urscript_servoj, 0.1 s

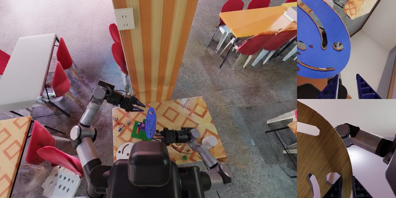R joints -8 -51 19 -112 -150 64 -8, 240 -43 416, -4 99 14, -100 -5 1, 15. L joints -73 52 -28 -74 132 85 24, 395 14 533, -18 -90 -39, 51 -42 75, 28. Camera 37 -32 1314, 48 2 -88, 0 -100 -2
servoj([-0.1321, -0.8878, 0.3274, -1.9461, -2.6178, 1.1150, -0.1410]) # right
rq_move(219) # right
servoj([-1.2704, 0.9125, -0.4802, -1.2940, 2.3066, 1.4897, 0.4123]) # left
rq_move(187) # left

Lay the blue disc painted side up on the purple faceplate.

servoj([-0.1301, -0.8593, 0.3392, -1.9531, -2.6193, 1.1064, -0.1493]) # right
rq_move(255) # right
